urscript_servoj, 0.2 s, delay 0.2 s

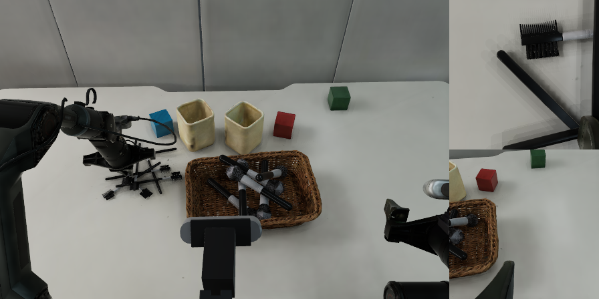R joints 0 -1 -30 -2 64 3, 108 -320 288, 86 -4 -50, -8 -100 -5, 101. L joints -11 120 -66 -5 24 -10, 409 220 30, 26 -9 -96, 2 -100 10, 5. Camera -240 -1 834, 66 -2 -75, -3 -100 0
servoj([-0.0034, -0.0167, -0.5180, -0.0390, 1.1086, 0.0532]) # right
rq_move(1) # right
servoj([-0.1882, 2.0913, -1.1561, -0.0850, 0.4147, -0.1677]) # left
rq_move(243) # left

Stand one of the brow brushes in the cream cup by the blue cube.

servoj([-0.1893, 2.0508, -1.1642, -0.0749, 0.4636, -0.1796]) # left
rq_move(255) # left
